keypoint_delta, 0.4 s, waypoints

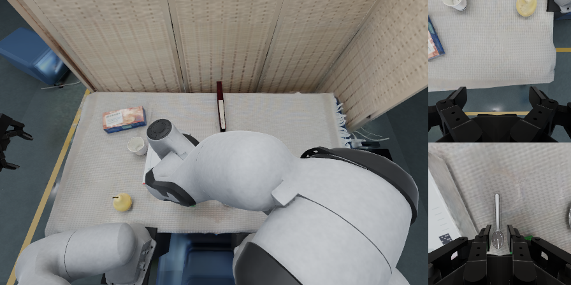R -133 773 227, 3 100 -3, 93 -4 -36, 23. L -583 551 210, 0 100 0, -6 0 -100, 85. Camera 884, 0 91 40, 100 -1 0

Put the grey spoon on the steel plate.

R503497500497499504489502509 L500500500
